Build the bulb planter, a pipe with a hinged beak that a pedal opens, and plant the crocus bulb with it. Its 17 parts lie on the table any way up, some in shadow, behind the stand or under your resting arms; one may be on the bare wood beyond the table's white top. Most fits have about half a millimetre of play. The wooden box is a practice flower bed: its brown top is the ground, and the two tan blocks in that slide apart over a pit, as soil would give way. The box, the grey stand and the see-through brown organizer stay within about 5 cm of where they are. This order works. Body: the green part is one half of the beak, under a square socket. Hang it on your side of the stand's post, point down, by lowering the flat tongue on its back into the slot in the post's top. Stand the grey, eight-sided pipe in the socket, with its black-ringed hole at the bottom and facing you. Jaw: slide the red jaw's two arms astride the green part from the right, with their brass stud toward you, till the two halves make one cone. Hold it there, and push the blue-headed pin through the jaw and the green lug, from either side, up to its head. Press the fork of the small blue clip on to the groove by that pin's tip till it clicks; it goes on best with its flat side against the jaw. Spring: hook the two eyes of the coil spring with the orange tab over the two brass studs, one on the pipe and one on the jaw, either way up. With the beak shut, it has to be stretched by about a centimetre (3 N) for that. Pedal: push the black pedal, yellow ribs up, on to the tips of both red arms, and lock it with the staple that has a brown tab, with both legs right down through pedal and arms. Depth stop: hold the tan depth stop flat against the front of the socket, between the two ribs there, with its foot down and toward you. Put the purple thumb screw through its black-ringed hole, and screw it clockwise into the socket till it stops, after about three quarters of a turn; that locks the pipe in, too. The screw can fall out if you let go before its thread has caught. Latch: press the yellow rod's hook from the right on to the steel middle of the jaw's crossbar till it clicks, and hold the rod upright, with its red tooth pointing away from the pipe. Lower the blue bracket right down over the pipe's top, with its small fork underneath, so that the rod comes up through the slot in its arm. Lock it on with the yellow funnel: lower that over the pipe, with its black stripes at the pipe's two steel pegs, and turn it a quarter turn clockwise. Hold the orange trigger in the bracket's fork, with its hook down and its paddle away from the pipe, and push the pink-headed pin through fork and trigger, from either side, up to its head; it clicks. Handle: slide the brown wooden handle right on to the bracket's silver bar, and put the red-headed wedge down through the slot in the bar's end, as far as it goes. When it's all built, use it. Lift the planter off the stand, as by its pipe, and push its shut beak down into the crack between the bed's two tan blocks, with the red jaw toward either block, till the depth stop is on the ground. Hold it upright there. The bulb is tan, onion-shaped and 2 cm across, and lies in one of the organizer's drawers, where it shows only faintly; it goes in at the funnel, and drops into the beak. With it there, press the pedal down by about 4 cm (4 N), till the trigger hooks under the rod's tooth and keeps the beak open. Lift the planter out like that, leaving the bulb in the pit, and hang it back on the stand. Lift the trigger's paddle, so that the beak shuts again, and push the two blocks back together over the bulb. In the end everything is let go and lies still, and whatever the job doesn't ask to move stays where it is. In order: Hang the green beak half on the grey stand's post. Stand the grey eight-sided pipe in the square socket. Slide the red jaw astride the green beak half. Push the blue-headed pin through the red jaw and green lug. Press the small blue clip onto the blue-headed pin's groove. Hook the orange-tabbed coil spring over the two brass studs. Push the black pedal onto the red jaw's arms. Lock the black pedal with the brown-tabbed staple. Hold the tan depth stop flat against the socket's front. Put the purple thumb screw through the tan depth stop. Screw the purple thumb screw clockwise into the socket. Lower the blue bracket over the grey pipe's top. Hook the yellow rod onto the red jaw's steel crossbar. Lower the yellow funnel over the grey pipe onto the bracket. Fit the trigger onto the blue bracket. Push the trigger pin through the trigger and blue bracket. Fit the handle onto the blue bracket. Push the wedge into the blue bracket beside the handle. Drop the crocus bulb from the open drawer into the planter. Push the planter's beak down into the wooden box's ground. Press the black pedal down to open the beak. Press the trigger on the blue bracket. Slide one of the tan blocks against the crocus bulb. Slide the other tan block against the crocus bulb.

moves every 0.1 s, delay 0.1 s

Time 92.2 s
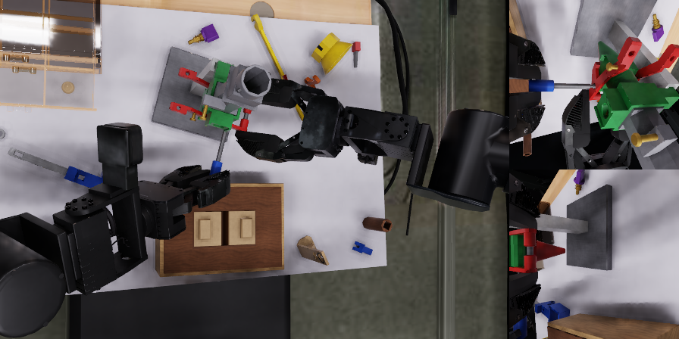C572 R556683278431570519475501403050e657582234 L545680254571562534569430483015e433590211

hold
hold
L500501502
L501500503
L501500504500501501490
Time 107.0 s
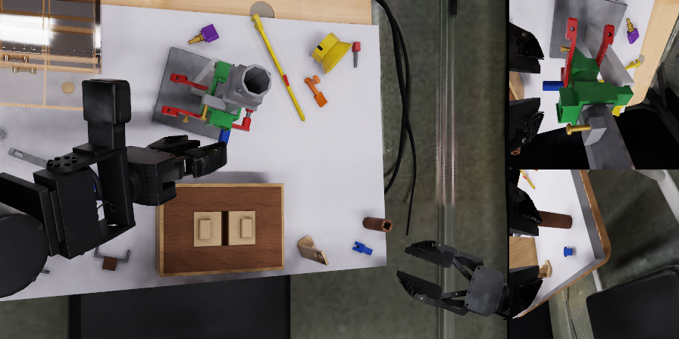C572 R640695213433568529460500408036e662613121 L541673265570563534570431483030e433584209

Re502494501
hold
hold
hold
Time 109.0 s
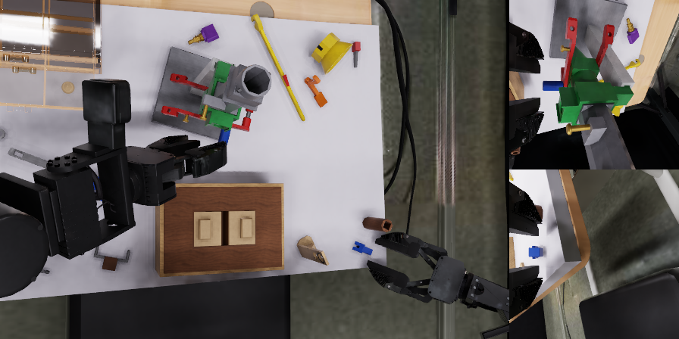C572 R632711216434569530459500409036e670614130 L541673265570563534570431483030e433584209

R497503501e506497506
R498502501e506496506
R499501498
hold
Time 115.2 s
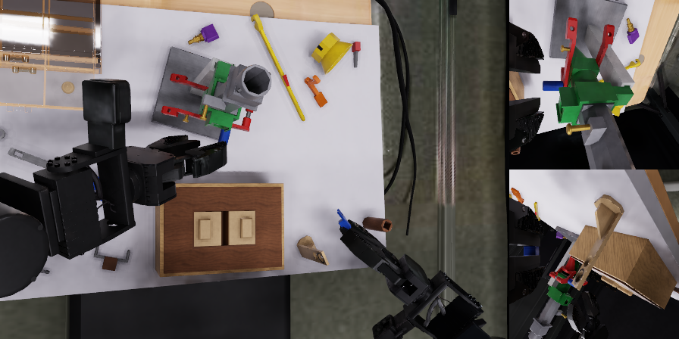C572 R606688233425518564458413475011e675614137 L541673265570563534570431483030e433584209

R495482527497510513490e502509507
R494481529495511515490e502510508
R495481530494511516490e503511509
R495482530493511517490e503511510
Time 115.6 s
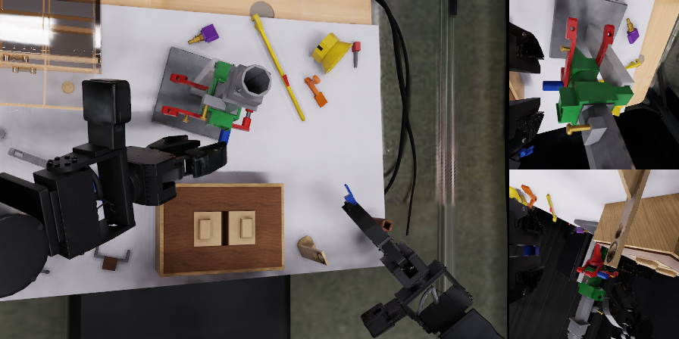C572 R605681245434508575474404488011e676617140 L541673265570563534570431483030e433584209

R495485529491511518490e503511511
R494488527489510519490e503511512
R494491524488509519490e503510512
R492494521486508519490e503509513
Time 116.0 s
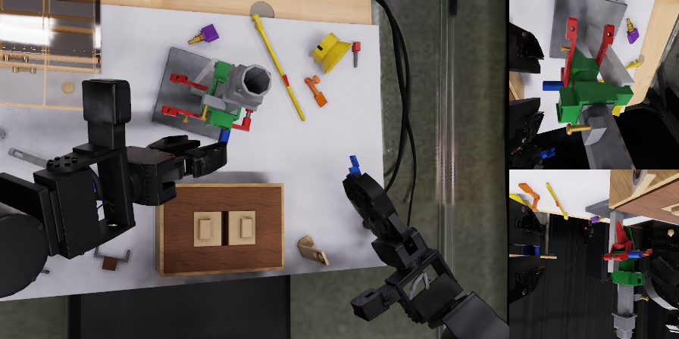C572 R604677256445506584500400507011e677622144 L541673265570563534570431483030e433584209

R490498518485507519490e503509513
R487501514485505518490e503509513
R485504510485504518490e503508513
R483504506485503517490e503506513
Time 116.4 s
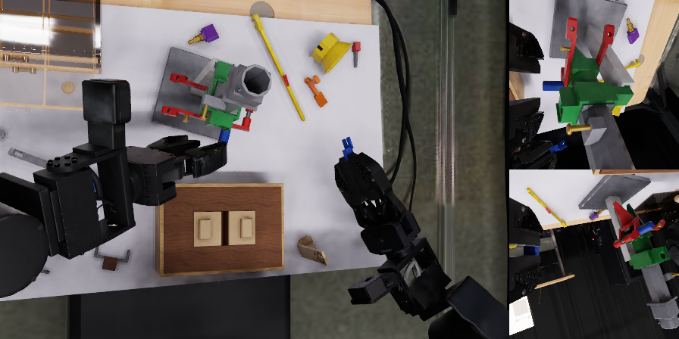C572 R600678262451512586528408529011e678625149 L541673265570563534570431483030e433584209

R482506503484502515490e503505511
R481505500485500513490e502504510
R482504498487500512490e502504509
R483504497489500510490e502503508
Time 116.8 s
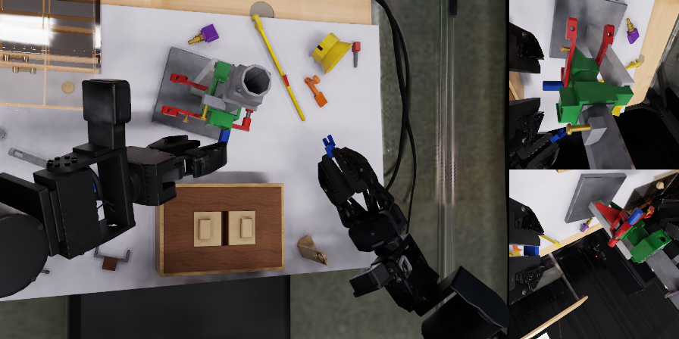C572 R594681263450522584546424547011e679627154 L541673265570563534570431483030e433584209

R485504497491499508490e501503507
R488502497494499506490e501502505
R493500498497499503490e501501503
R496499498e500500501
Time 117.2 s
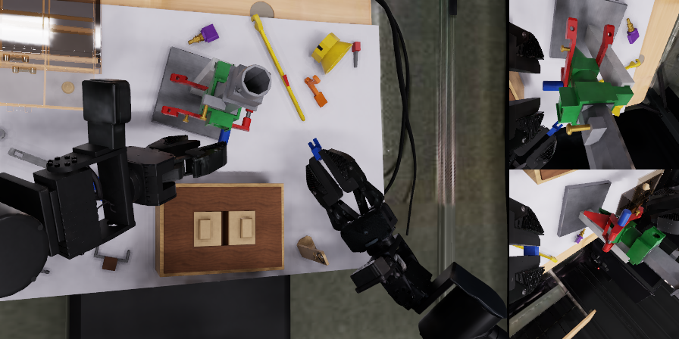C572 R590683262448525581551433554011e679627156 L541673265570563534570431483030e433584209

R498499499
R498499499
R498499499
R498499499
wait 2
R497499505495502506490
R496498511490505511490
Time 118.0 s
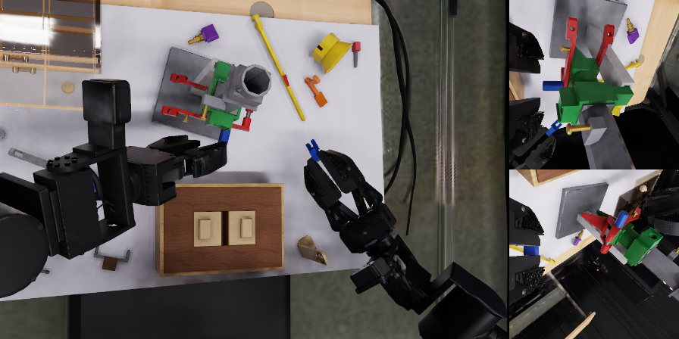C572 R589683262447527581554437556011e679629156 L541673265570563534570431483030e433584209

R495496515488506513490
R493495514488505513490
R493495514489505513490
R494495514489505513490
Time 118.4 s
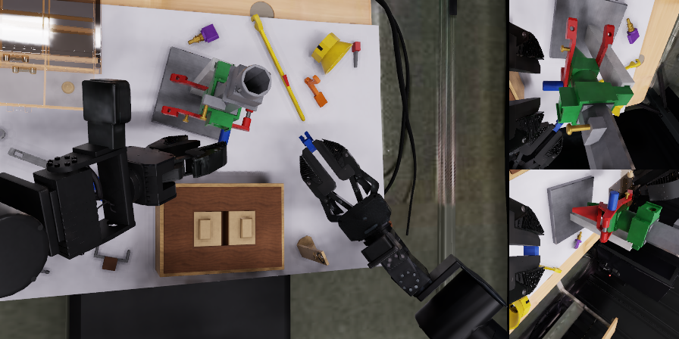C572 R587682267448532579568459561011e675636155 L541673265570563534570431483030e433584209

R494496514489505513490
R495495514489505513490
R495495514489505513490
R495495515489505512490
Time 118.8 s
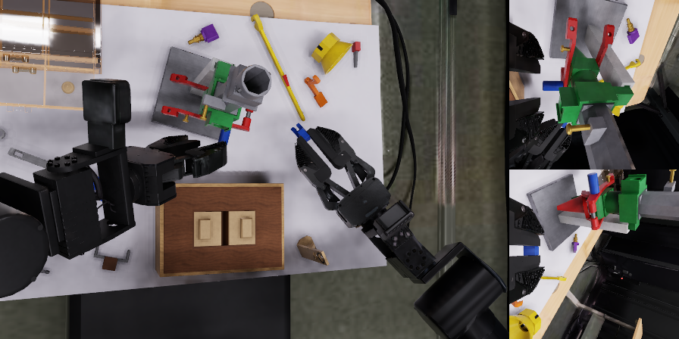C572 R584682272447537577578485561011e670644156 L541673265570563534570431483030e433584209

R494495514489505512490
R494493514489504513490
R495494514488504513490
R497496515488505512490
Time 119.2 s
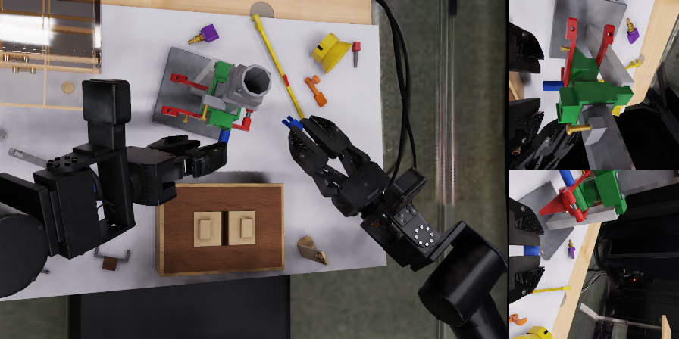C572 R581681276444541572581511557011e664652161 L541673265570563534570431483030e433584209

R497495515488505511490
R497495515488505512490
R498494515488505512490
R497496514487505511490
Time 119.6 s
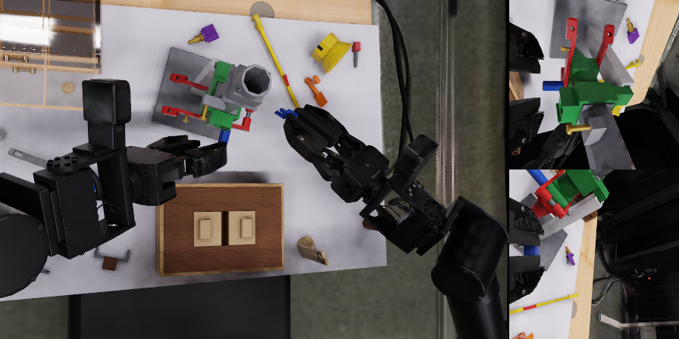C572 R578680280441544567580536548011e658659168 L541673265570563534570431483030e433584209

R497495514487505511490
R497494514487504512490
R497495513487504512490
R498495514486505511490
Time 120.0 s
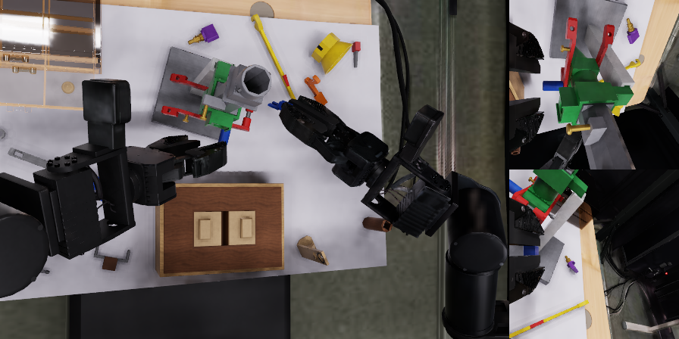C572 R575677284436547562575557534011e652664177 L541673265570563534570431483030e433584209

R496495512486504511490
R495495512486504511490
R493496510486503511490
R492496510486503512490
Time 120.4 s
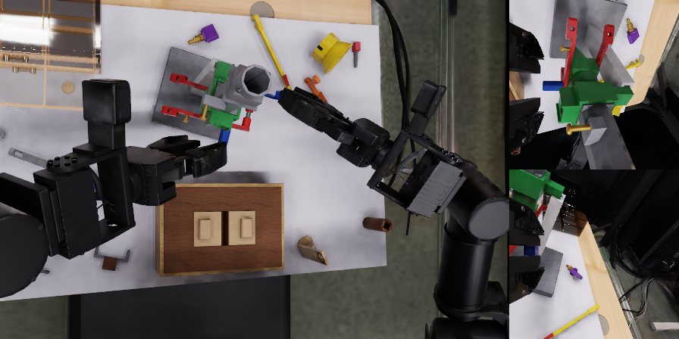C572 R572675287432548555566573517011e648665185 L541673265570563534570431483030e433584209

R492497508485502511490
R492498506484502511490
R491498505485501511490
R491499504486501510490
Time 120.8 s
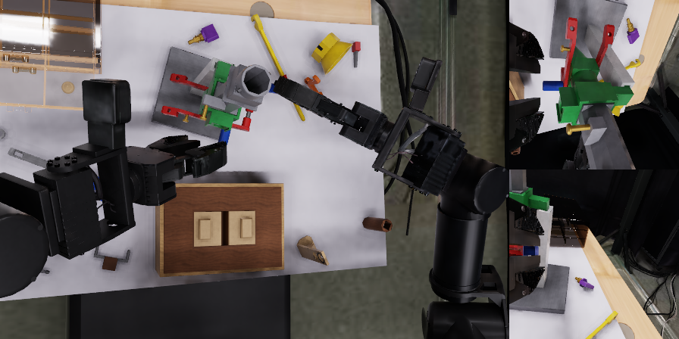C572 R568673289425547546553585499011e647665191 L541673265570563534570431483030e433584209

R494500503491501506490
R495502500496500503490
R495502498
R494502497498500501490
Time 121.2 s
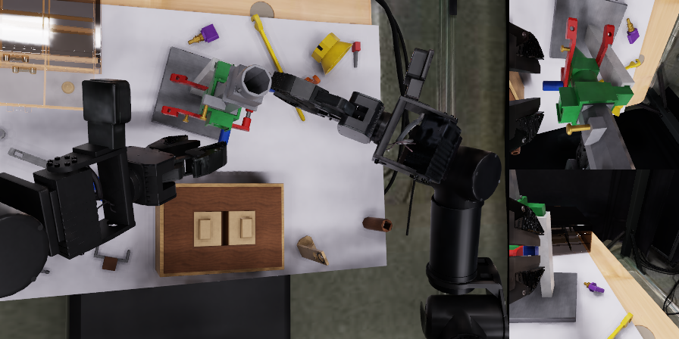C572 R566673289422547542548587492011e646665194 L541673265570563534570431483030e433584209

R494502496
R493503495498500501490
R495503496
R498502498
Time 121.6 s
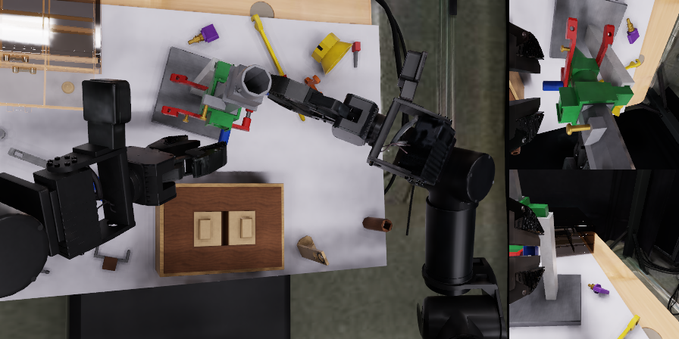C572 R564673288422547541547588490011e645666193 L541673265570563534570431483030e433584209

hold
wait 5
R497501498500501501490
R495502497
R495503496501502500490
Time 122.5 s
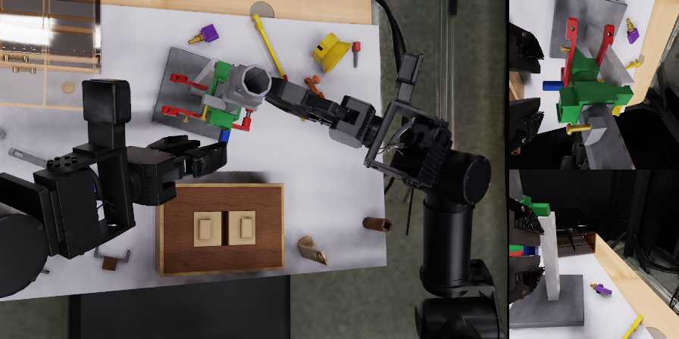C572 R563674287422546541546588489012e644667192 L541673265570563534570431483030e433584209

R496502497
R498500498
R500500500
hold
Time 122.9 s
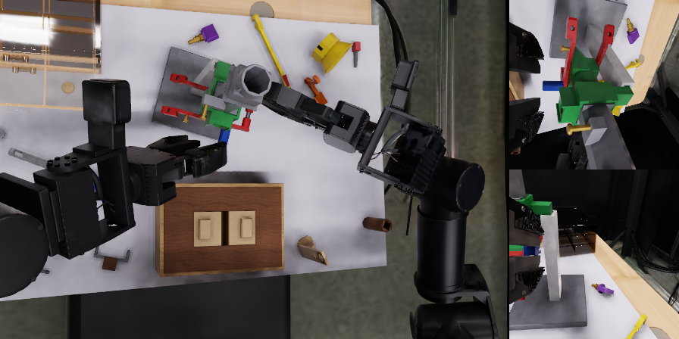C572 R562675287423546543546588489012e643668190 L541673265570563534570431483030e433584209

hold
hold
R500500499500501500490
hold
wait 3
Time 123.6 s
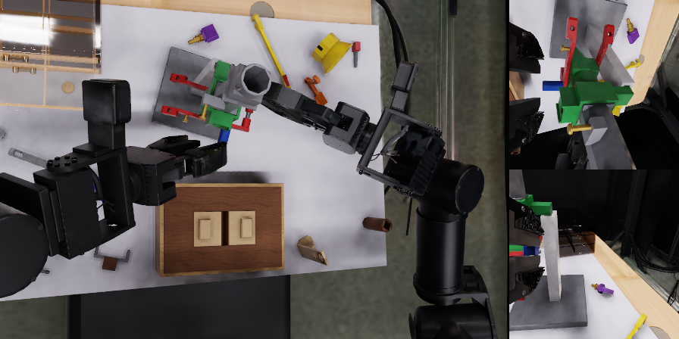C572 R562674286423546544546588489012e642668189 L541673265570563534570431483030e433584209

R500500500500501499490
hold
hold
hold
hold
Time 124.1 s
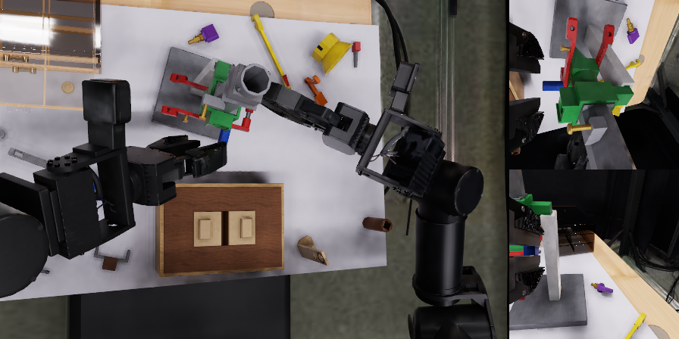C572 R562675286424547544547588488012e642668189 L541673265570563534570431483030e433584209

hold
R498501500
R497502500
R496502500
R495502500
R496502500
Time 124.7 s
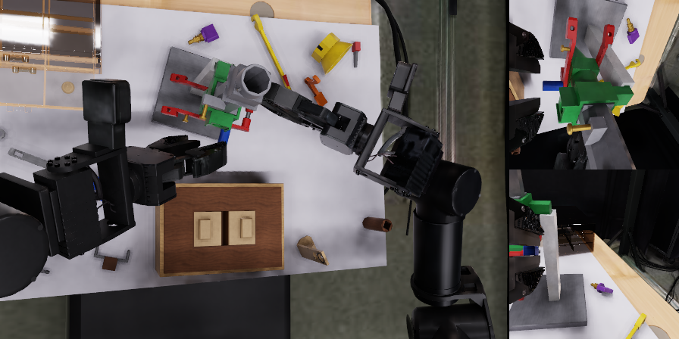C572 R561675287424547545547587488012e642668189 L541673265570563534570431483030e433584209

R498501500
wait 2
R497501500
R495502501
R494503501499500501490
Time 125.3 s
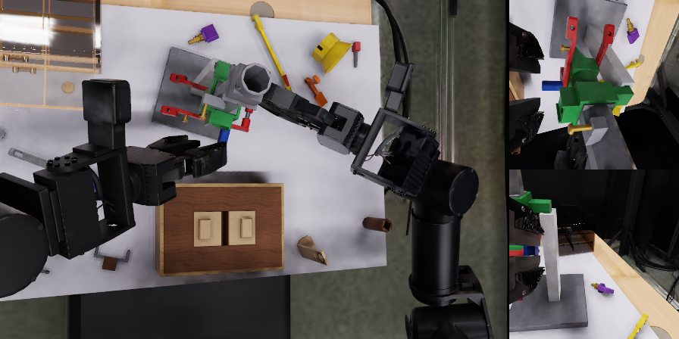C572 R560676287424547545547587488012e641669189 L541673265570563534570431483030e433584209

R494503501
R496502501
hold
hold
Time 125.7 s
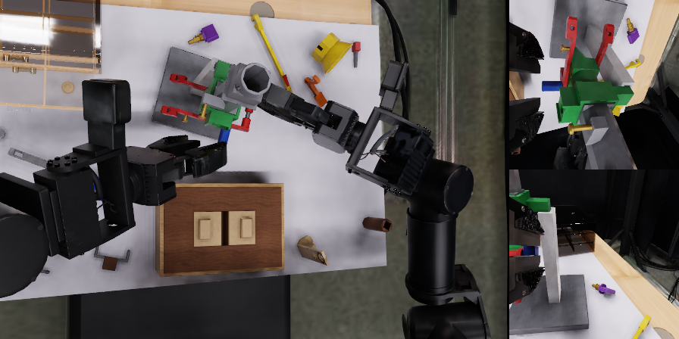C572 R558676287424547544546588488012e640669189 L541673265570563534570431483030e433584209

hold
R499500500500499500516
R499500500500499500516
R499500500500500500514
R502500501500501500507
R502499501
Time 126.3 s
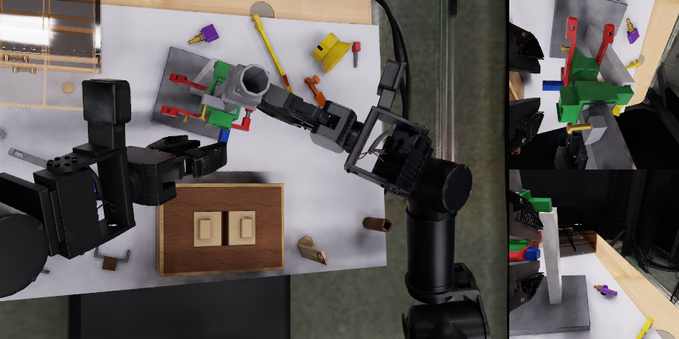C572 R558677287423547544546588488026e640669190 L541673265570563534570431483030e433584209

R502499501
R502499501
R502499501
R509496498
R515493494
R513495496
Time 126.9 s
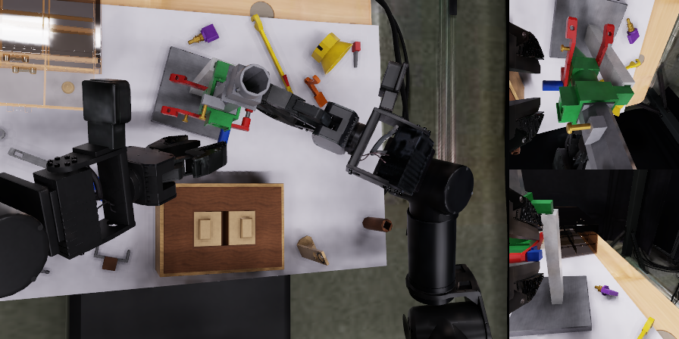C572 R560675286423546544546588488026e641668189 L541673265570563534570431483030e433584209

R511495496
R511494495
R512495496
R509496497
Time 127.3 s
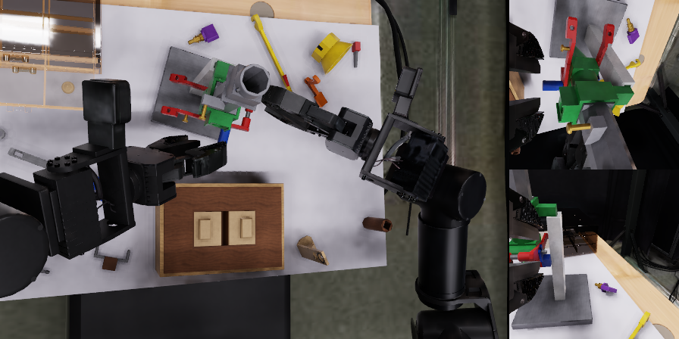C572 R563673284423546544546588488026e644668187 L541673265570563534570431483030e433584209

R508496497
R509496497
R509496497
R509497497
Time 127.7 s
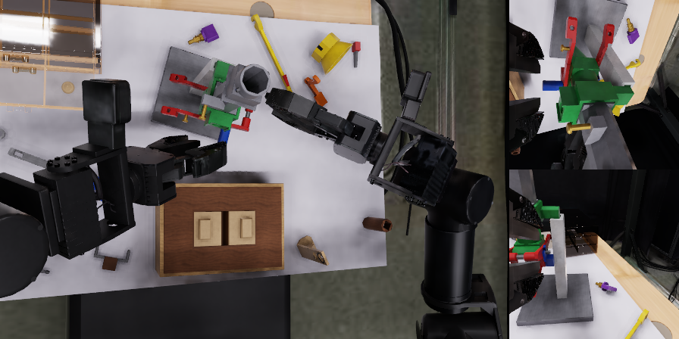C572 R566672282423546544546588487026e646667186 L541673265570563534570431483030e433584209

R506498499
R504499500
R502499500
R502499500
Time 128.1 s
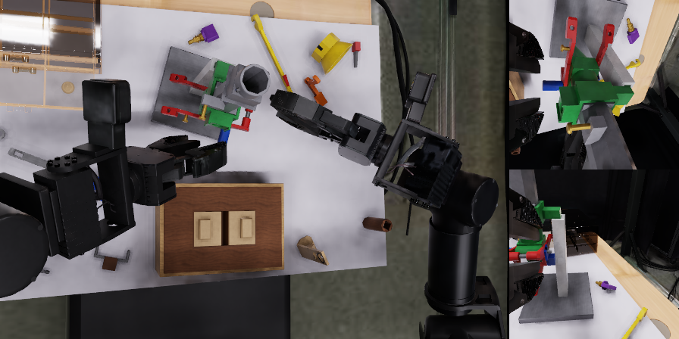C572 R567671282423546544546588488026e647666185 L541673265570563534570431483030e433584209

R502500501
R502500501
R502500501
R502500501
R502500501
R502500501
R502500501
R502500501
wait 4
L494503497506506502506
L488506494512511504506
L483509495514512504505
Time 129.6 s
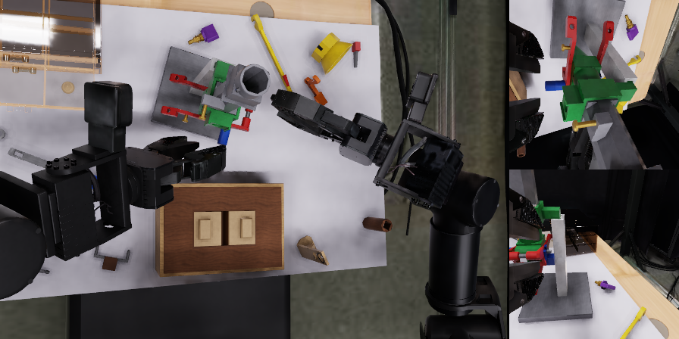C572 R567671282423547544546588488026e647666185 L539674263571562533570435471033e432585207

L483509496513512504500
L482509497513512505500
L482508498514512505500
L482507499514512505500
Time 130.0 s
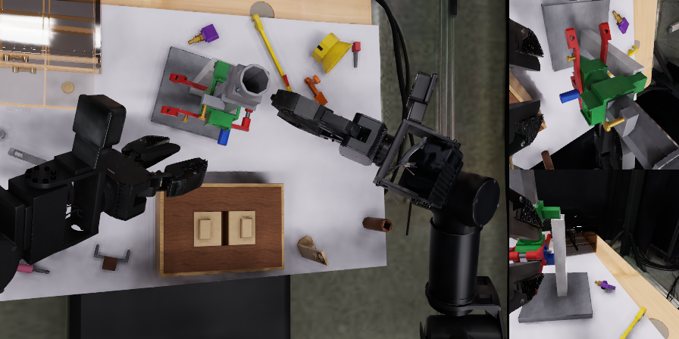C572 R567671282423547544546588488026e647666185 L533677261573560531566448446035e429587202

L482507499514512505500
L481507500514512505500
L481508499513512505500
L481507499513512505500
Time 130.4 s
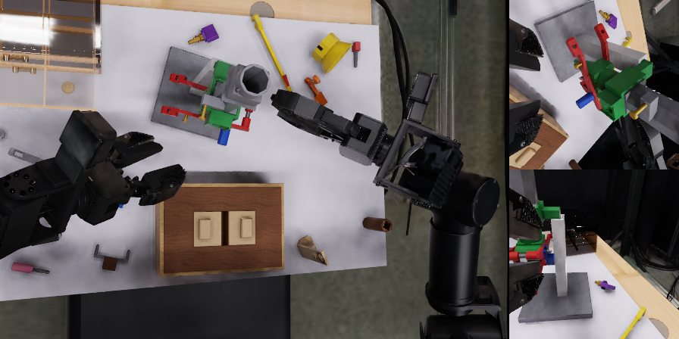C572 R567671282423547544546588488026e647666185 L526680260575560529557465426035e427589196

L481506499514512505500
L481505499514512505500
L481506499513512505500
L481506499513512506500
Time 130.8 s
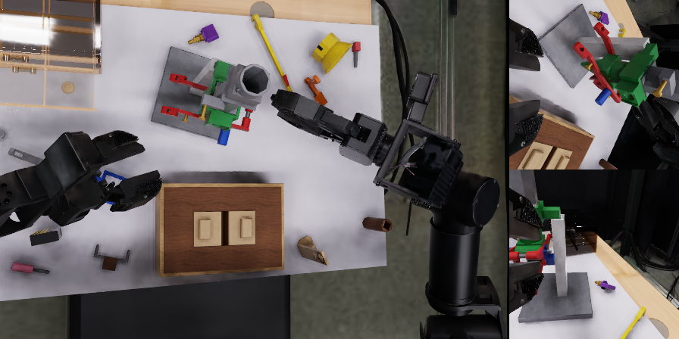C572 R567671282423547544546588488026e647666185 L519683258575560527544484412035e426590192

L481506498513512506500
L481506497513513506500
L481507497513513506500
L481507497513512506500
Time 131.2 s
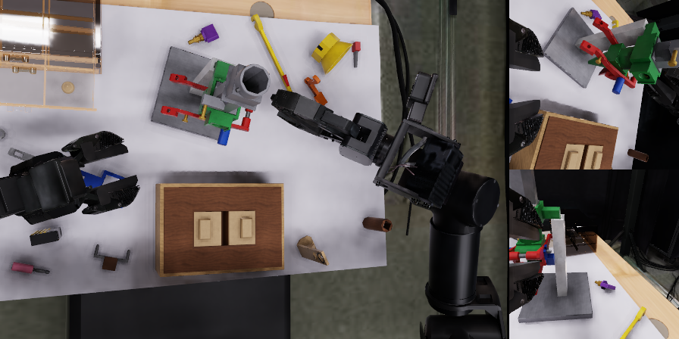C572 R567671282423547544546588488026e647666185 L512685257575561525527505404035e426588190

L482507497513512506500
L482507497513513506500
L482506497513513507500
L483506497512513507500
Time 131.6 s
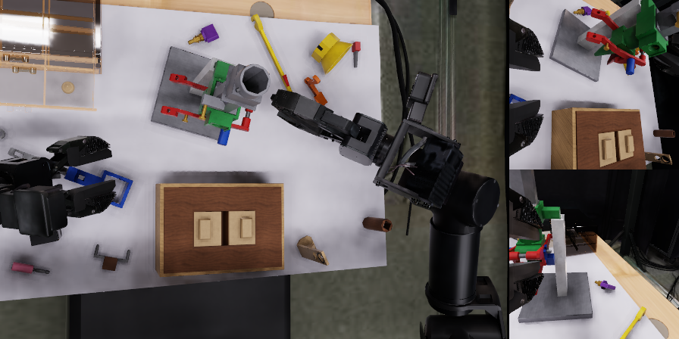C572 R567671282423547544546588488026e647666185 L505688255574564522508525403035e426588190

L483506497512513506500
L483506497513513506500
L484507497513513506500
L485506497512513506500
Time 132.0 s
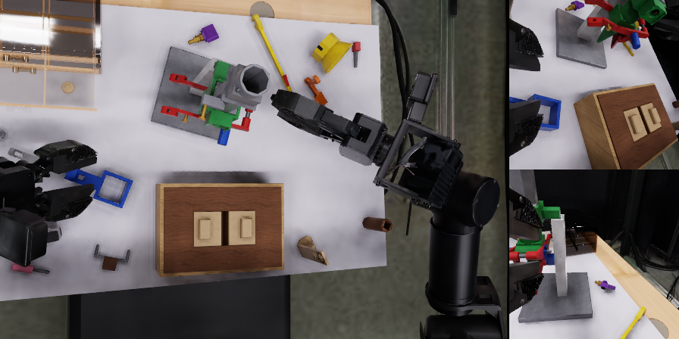C572 R567671282423547544546588488026e647666185 L499690253572567519486541410035e425588189

L485505498512513506500
L486503498512514506500
L486503497512514507500
L486503498512514506500
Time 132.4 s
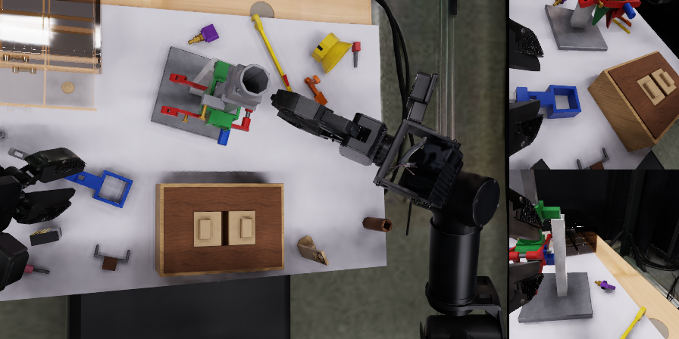C572 R567671282423547544546588488026e647666185 L493692251569570517465553423035e425589188

L486503497512514506500
L486503498512514506500
L486503497511514507500
L485504498511514507500
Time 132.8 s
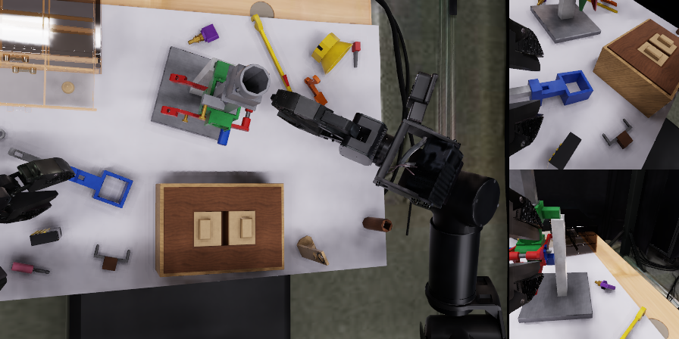C572 R567671282423547544546588488026e647666185 L488694249565574514445559441035e425589188

L485503498511515507500
L485503499511515507500
L486502500511515506500
L485502501510515506500
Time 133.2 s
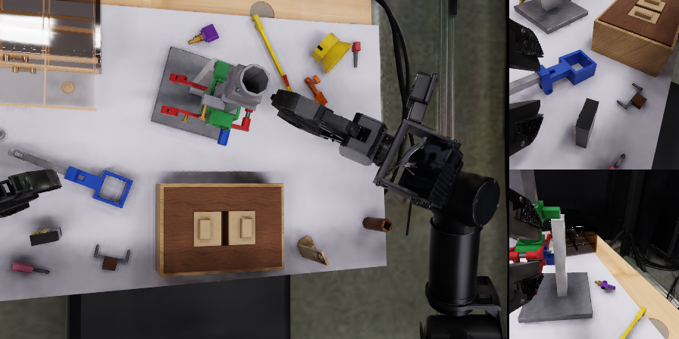C572 R567671282423547544546588488026e647666185 L482696247560579512429560464035e425588187

L485503501509515507500
L485502503509516507500
L486502503509516506500
L485502505509516507500
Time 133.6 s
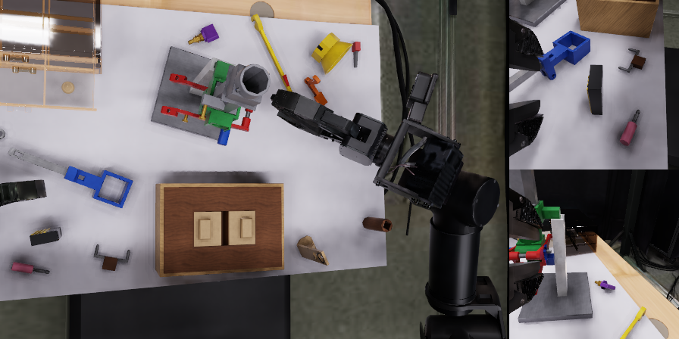C572 R567671282423547544546588488026e647666185 L475697247555583508417555489035e425589187

L484502504508516507500
L486501505508516507500
L486502504507516508500
L486501505506517508500
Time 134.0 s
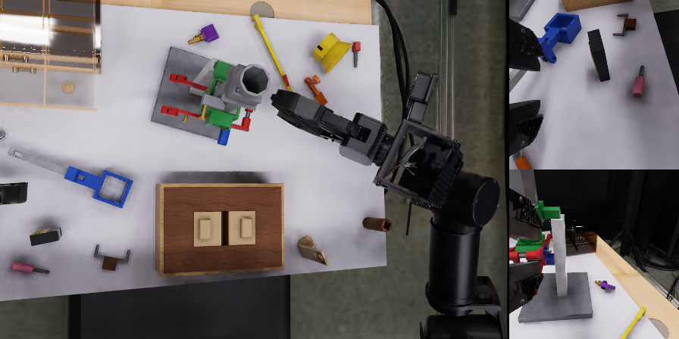C572 R567671282423547544546588488026e647666185 L468699248546589506412545514035e425589187

L486501507505517508500
L486501508505516508500
L487501507505517509500
L486499508504517510500
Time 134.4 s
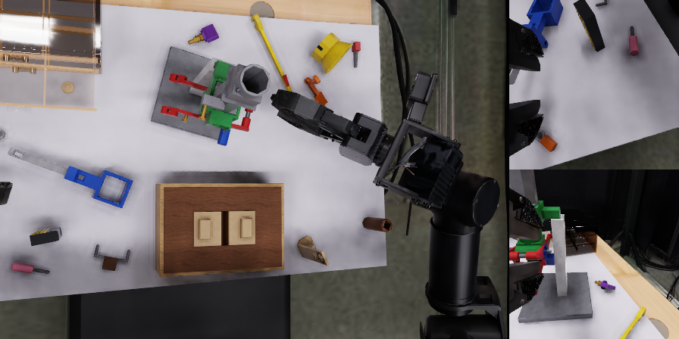C572 R567671282423547544546588488026e647666185 L462699251536593503413532538035e426587191

L487498509503516510500
L487498511503516511500
L488498510503516511500
L494498506501510507500
